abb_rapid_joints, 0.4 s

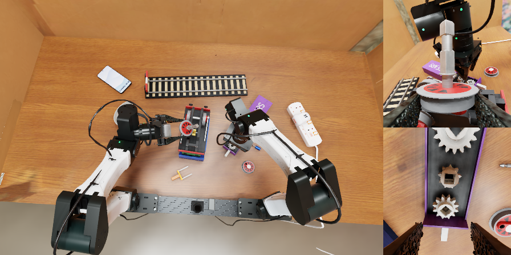R joints 26 92 58 -56 0 53, 245 -138 72, 0 0 -100, -48 -88 0, 44. L joints -5 72 27 18 72 41, 250 68 201, 18 -97 -14, -96 -14 -24, 47. Camera 28 31 901, 31 1 -95, 5 -100 1
T_ROB_R: MoveAbsJ [25.8,91.6,58.5,-55.7,0.0,53.5], vmax, fine, tool0;
T_ROB_R: g_MoveTo 44.1;
T_ROB_L: MoveAbsJ [-5.1,72.4,27.1,17.7,72.1,40.6], vmax, fine, tool0;
T_ROB_L: g_MoveTo 47.2;

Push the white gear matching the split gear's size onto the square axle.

T_ROB_R: MoveAbsJ [26.3,91.8,56.6,-53.9,-0.6,55.1], vmax, fine, tool0;
T_ROB_R: g_MoveTo 44.8;
T_ROB_L: g_MoveTo 29.9;
